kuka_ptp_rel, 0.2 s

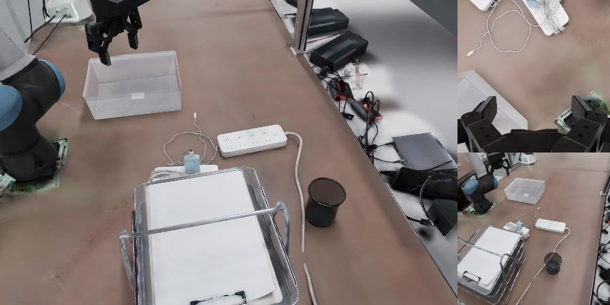R joints -204 -116 112 -85 -90 18, 331 -1 341, -2 1 -100, -67 -75 1, 85. Camera 453 -783 776, 13 68 -72, 98 -18 0

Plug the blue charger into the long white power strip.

PTP_REL {A1 0.05, A2 0.82, A3 0.33, A4 -1.17, A5 -0.09, A6 -0.07}
